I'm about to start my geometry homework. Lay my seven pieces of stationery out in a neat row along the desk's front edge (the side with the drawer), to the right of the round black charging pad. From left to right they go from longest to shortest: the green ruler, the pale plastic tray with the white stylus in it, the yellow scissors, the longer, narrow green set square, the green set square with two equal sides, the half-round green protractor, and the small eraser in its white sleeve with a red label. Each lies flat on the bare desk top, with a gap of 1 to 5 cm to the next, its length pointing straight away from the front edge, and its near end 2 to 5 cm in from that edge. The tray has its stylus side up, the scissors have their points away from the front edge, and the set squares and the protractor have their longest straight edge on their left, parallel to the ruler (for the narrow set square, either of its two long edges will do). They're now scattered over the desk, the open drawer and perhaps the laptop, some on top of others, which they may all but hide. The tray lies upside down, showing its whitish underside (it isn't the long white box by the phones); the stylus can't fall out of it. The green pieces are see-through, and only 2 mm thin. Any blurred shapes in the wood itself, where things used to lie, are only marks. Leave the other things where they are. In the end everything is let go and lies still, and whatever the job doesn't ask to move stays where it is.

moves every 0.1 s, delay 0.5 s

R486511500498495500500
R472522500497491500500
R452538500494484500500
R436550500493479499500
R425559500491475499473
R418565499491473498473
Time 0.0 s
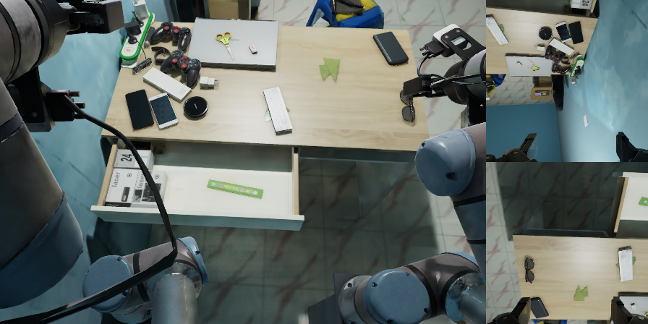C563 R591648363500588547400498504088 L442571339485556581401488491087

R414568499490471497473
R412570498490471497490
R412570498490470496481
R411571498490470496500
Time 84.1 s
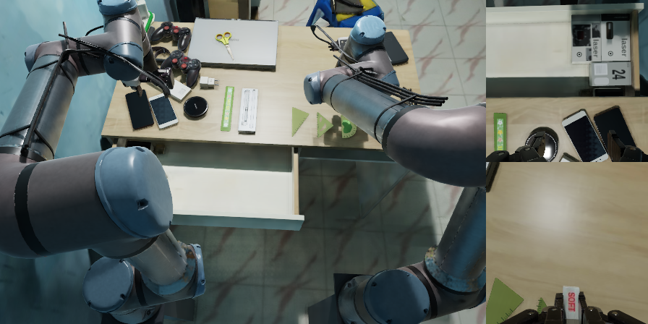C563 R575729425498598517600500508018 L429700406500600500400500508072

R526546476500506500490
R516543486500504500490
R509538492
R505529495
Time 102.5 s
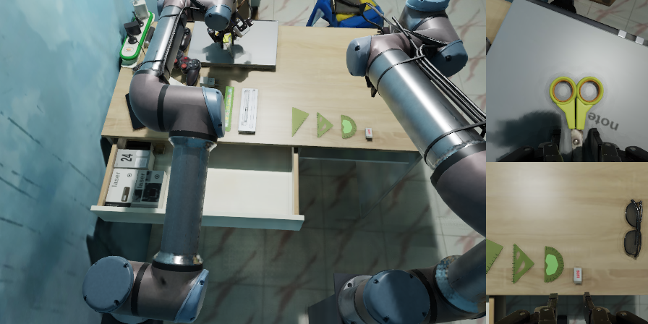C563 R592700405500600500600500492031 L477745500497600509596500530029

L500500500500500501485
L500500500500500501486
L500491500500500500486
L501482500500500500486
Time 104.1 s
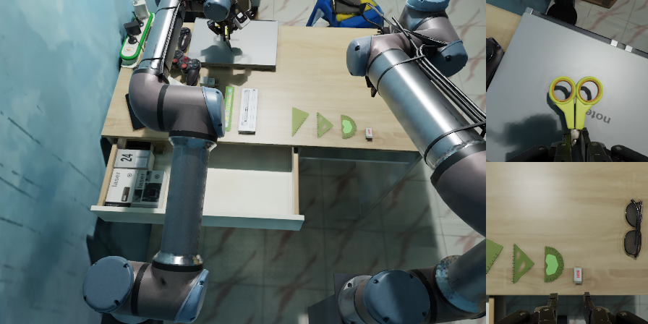C563 R592700405500600500600500492031 L477735500497600509596500529014

hold
hold
hold
L506493489
L513485478
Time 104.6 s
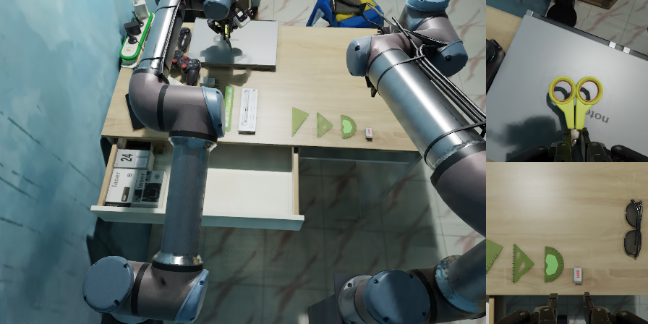C563 R592700405500600500600500492031 L477734500497600509596500529014

L524485457500499500490
L534486439500497500490
L536491434500482500490
L535495433500467500490
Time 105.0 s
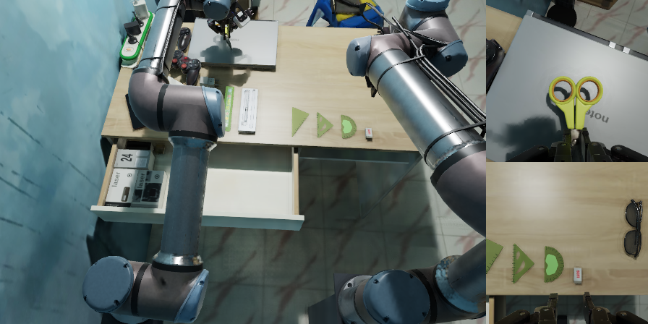C563 R592700405500600500600500492031 L477734500497600509596500529014

L533498437500454500490
L531500441500445500490
L530500444500441500490
L529500445500438500490
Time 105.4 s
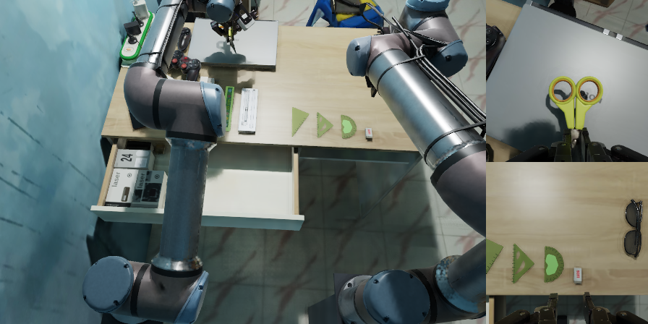C563 R592700405500600500600500492031 L483731489497600509595500532014

L529500446500437500490
L529500446500437500490
L529500445500437500490
L529501445500437501490
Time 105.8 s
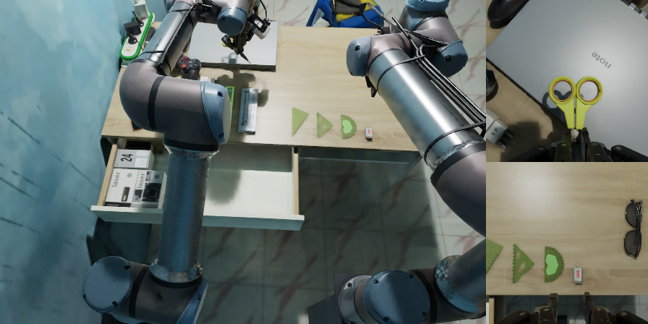C563 R592700405500600500600500492031 L491730474494600507576500565014

L529501445500437501490
L529501446500436501490
L529500446500436500490
L529500446500436500490
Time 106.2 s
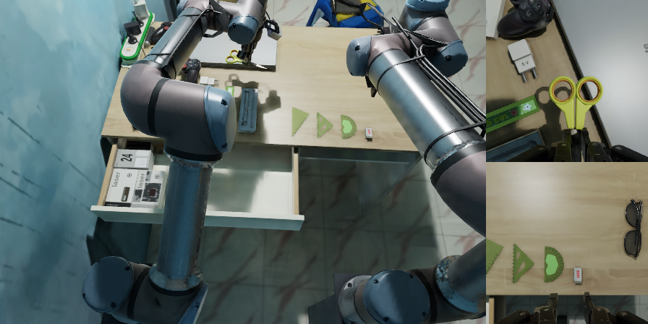C563 R592700405500600500600500492031 L498730461491600503532500595014

L530501445499436500490
L530501445499437500490
L529507447499437500490
L529512448499437500490
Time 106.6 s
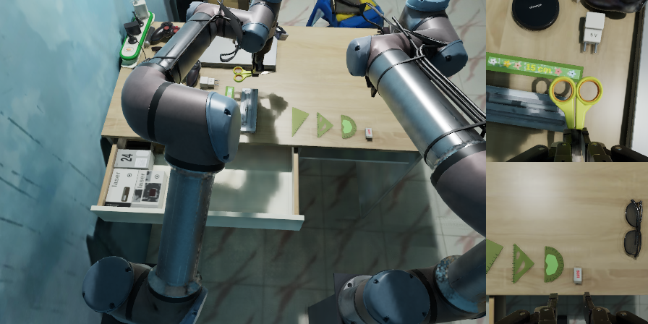C563 R592700405500600500600500492031 L505730448490600498480500598014

L525524454500437500490
L522533460500436500490
L517541471500445500490
L512546479500454500490
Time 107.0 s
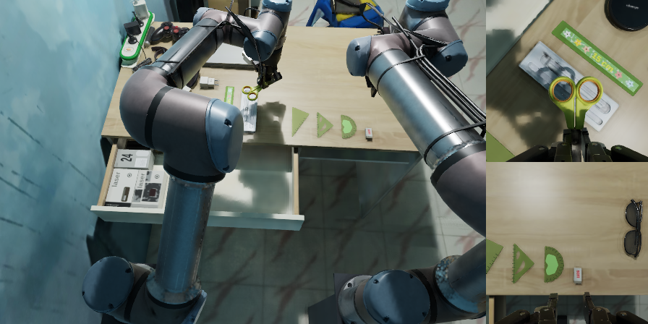C563 R592700405500600500600500492031 L512730435493600493433500574014

L508542488500469500490
L505538493499481500490
L502531496499490500490
L502523497499495500490
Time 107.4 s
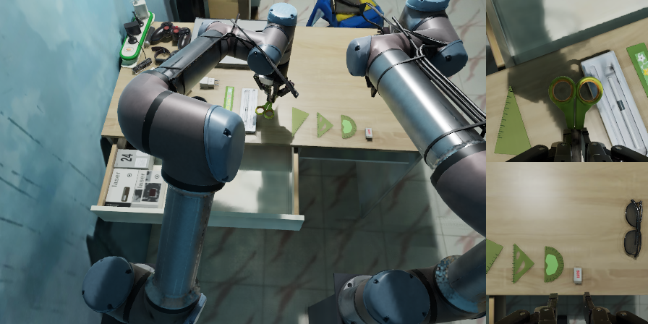C563 R592700405500600500600500492031 L517736425497600491405500530014

L501516498
L501511499
L500507499
L500505499
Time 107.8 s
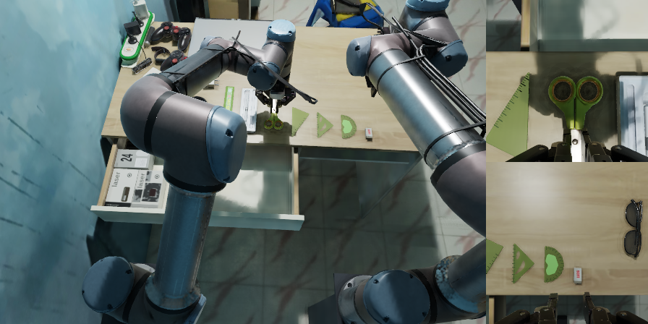C563 R592700405500600500600500492031 L519745422500600491400500505014

L500504499
L500504499
L500503500
L500502500
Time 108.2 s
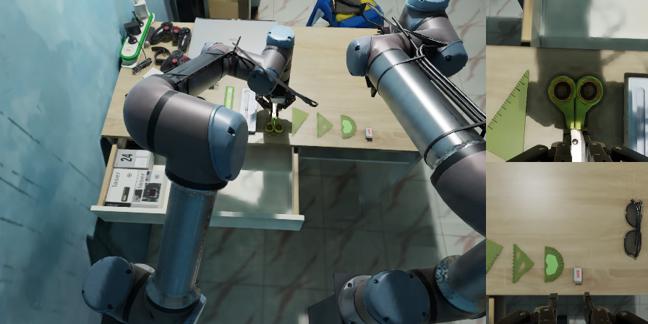C563 R592700405500600500600500492031 L519748422500600490400500503014

hold
hold
hold
hold
